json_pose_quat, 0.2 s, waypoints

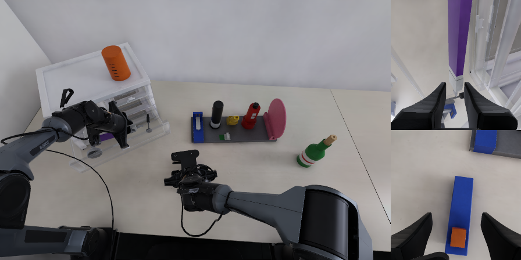R 225 28 69, 51 10 -85, 22 -98 2, 65. L 361 257 126, 41 -20 -89, 86 40 30, 24. Camera 3 -2 709, 53 3 -85, 7 -100 1
{"right": {"position": [0.225, 0.028, 0.069], "rotation": [0.019, -0.956, -0.109, -0.270], "gripper": 0.065}, "left": {"position": [0.361, 0.257, 0.126], "rotation": [0.230, 0.545, 0.806, 0.033], "gripper": 0.024}}

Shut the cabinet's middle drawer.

{"right": {"position": [0.212, 0.022, 0.059], "rotation": [0.014, -0.964, -0.051, -0.261], "gripper": 0.066}, "left": {"position": [0.357, 0.259, 0.131], "rotation": [0.227, 0.551, 0.802, 0.031]}}
